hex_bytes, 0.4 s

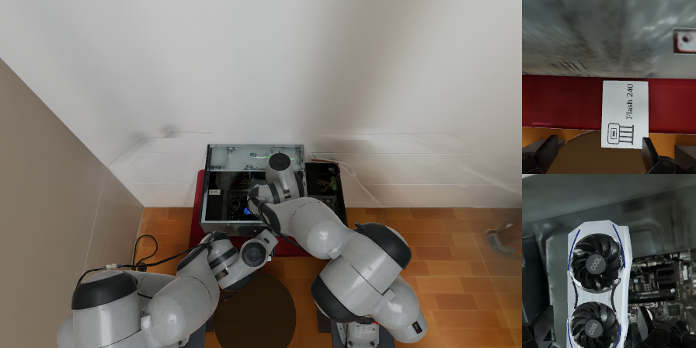R 65 1113 501, 2 99 12, -21 12 -97, 89. L -21 1153 268, 0 97 25, 100 0 0, 89. Camera 1222, 0 88 48, 100 0 0

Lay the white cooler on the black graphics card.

8028057FF8008008000028097FF80580080080000C
